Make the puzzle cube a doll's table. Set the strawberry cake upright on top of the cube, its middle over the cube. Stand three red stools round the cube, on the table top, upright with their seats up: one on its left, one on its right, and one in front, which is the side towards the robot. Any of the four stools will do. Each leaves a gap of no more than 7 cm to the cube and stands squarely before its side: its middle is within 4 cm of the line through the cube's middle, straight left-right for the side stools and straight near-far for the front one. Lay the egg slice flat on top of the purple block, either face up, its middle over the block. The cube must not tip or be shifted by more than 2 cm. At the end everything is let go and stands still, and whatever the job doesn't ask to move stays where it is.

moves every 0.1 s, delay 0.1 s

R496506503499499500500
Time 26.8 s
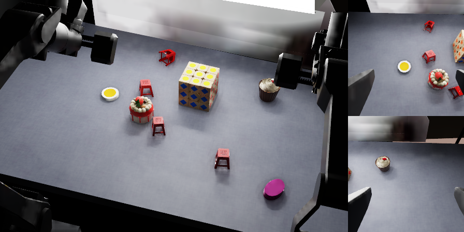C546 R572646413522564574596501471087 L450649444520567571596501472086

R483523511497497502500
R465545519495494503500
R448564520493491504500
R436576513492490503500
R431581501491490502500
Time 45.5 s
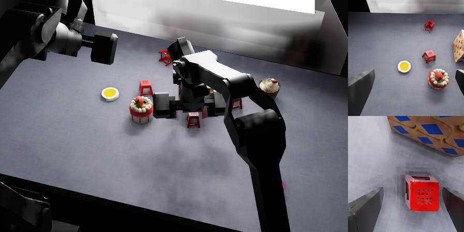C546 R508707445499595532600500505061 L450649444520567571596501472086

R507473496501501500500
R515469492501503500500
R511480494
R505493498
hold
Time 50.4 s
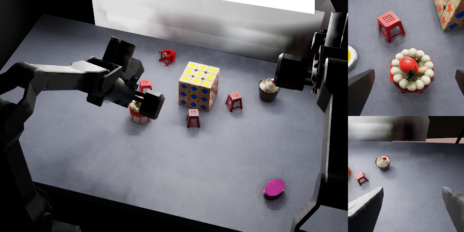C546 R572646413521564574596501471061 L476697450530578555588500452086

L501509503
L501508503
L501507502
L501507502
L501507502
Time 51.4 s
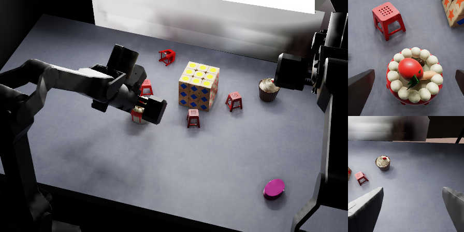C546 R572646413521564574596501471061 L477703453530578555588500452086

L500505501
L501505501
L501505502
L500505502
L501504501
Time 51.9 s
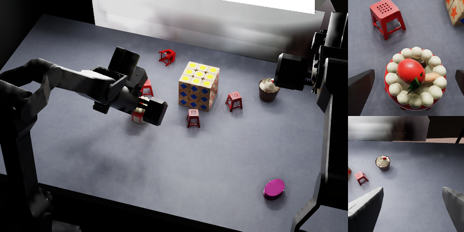C546 R572646413521564574596501471061 L477706454530578555588500453086

L500504501
L500504501
L500504501
hold
hold
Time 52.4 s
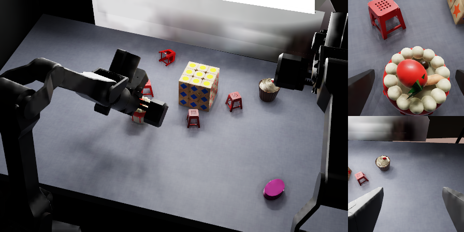C546 R572646413521564574596501471061 L478707454530578555588500453086

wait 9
L500500500500500500495
L500500500500500500495
L500501499499500500490
L501499500500500500490
L501499500500500500490
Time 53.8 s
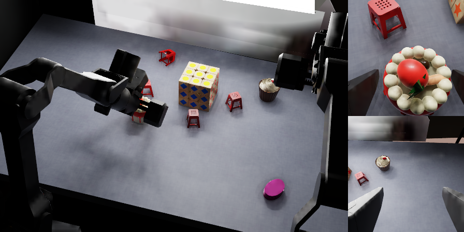C546 R572646413521564574596501471061 L477707454530578555588500453068

L500499500500500500490
L500499501500500500495
L500500500500500500490
L500499501501500500490
L500500500501500500490
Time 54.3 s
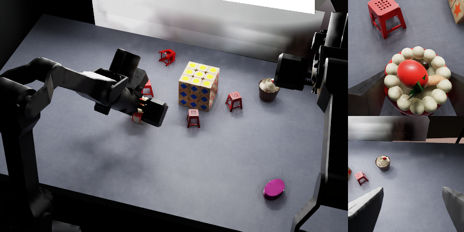C546 R572646413521564574596501471061 L477707454530578555588500453051

L500499500500500500490
L500499500500500500495
L500500500500500500490
L500500500500500500495
L501500500500500500495
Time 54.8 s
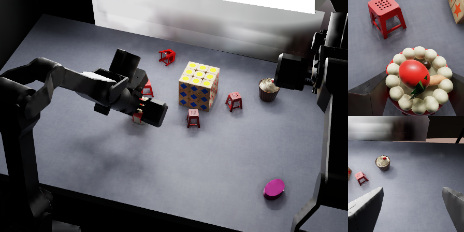C546 R572646413521564574596501471061 L477707454530578555588500453049

L500492500500500500495
L500485499500500500505
L508470503
L516459507500502500500
L525456511500504500500
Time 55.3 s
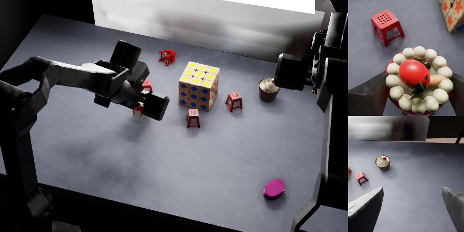C546 R572646413521564574596501471061 L481697455530578554587500452050

L528459513501504500500
L531461513501504499500
L531462513500504499500
L531462513500504500500
L531461513500504500500
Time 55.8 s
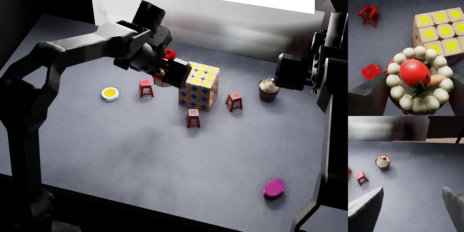C546 R572646413521564574596501471061 L495678462535578552584500445049

L519477507
L506492502
L499502501
hold
hold
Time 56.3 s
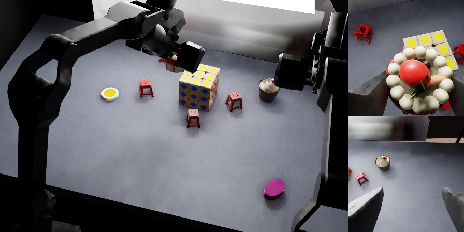C546 R572646413521564574596501471061 L500673464536578551583500443049

hold
L510504505500502500500
L531516515501504500500
L547528521501506500500
L541527517500506500500
L519514507500503500500
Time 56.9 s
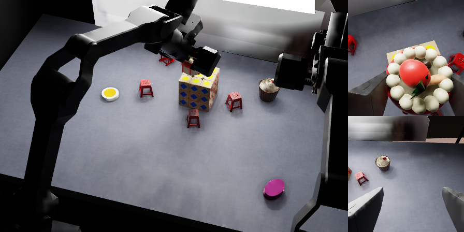C546 R572646413521564574596501471061 L513680470538578550579500439049

L504502502
hold
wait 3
L500502500
L500504500
L500504500
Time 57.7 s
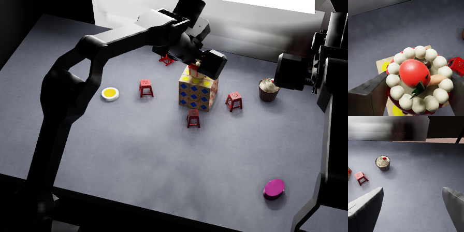C546 R572646413521564574596501471061 L515683471539578549578500438049

L500504500
L500505500
L500506500
L500505500
L500504500
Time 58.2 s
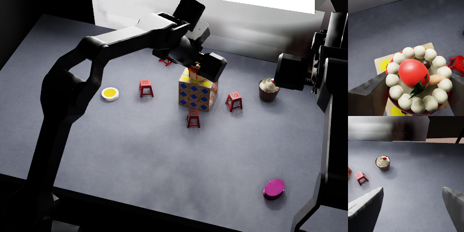C546 R572646413521564574596501471061 L515685471539578549578500438048

L499504500
L499503500
hold
hold
hold
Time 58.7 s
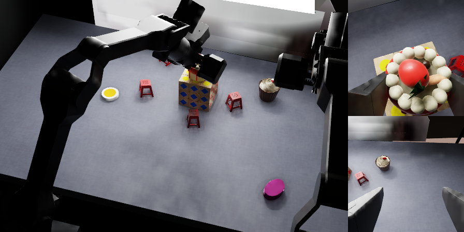C546 R572646413521564574596501471061 L515686471540577549578500438048

hold
L500500499500500500536
L500500499500500500536
L500498500500500500523
L500496501
L500488501
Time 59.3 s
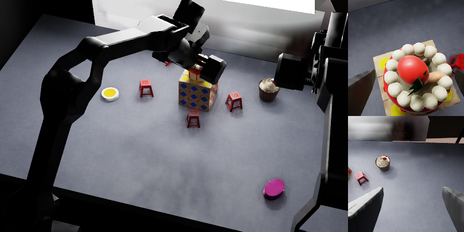C546 R572646413521564574596501471061 L515686471539578549578500438083

L500481500
L489469500500505499500
L479460501500510500500
L468459503501514500500
L462463503501517500500
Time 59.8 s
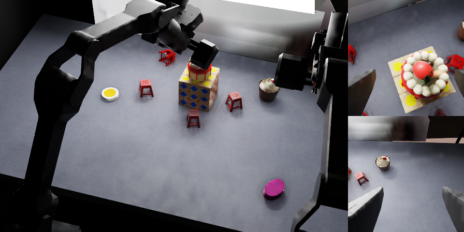C546 R572646413521564574596501471061 L509674471543578545573499431083

L476480501501511500500
L492491500501504500500
L503499499
hold
hold
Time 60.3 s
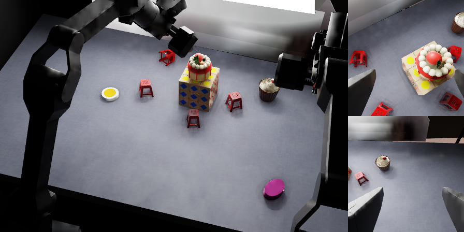C546 R572646413521564574596501471061 L502667472549578540564500423083

hold
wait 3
L497503501499501501500
L489515504499503504500
L481529506498507508500
L472542508496511511500
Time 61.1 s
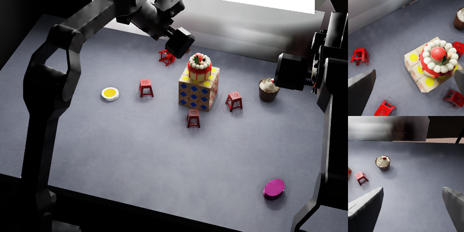C546 R572646413521564574596501471061 L498671473547580537560502420083

L468548506495514511500
L465549504494515510500
L465547501494515509500
L468541499494514507500
L475532498495511504500
